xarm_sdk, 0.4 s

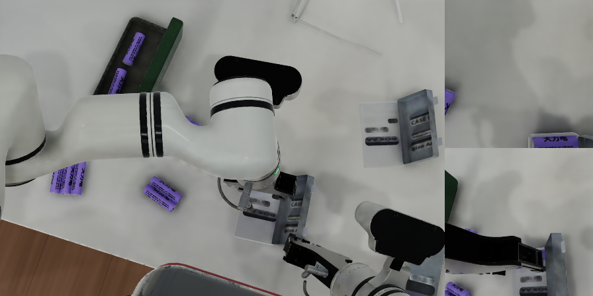R 218 -51 59, 31 46 -83, 5 -88 -47, 9. L 278 14 51, 1 -10 -99, 5 -99 10, 50. Camera 96 16 1017, 22 6 -97, 28 -96 0
right.set_servo_cartesian([217.9, -50.7, 59.0, -150.6, -17.5, -6.2])
right.set_gripper_position(127)
left.set_servo_cartesian([278.3, 13.7, 50.8, 174.1, -0.3, 3.2])
left.set_gripper_position(710)

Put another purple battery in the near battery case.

right.set_servo_cartesian([217.9, -51.0, 58.9, -150.7, -17.6, -6.2])
right.set_gripper_position(42)
left.set_servo_cartesian([277.4, 8.9, 27.4, 174.0, -0.2, 3.3])
left.set_gripper_position(590)
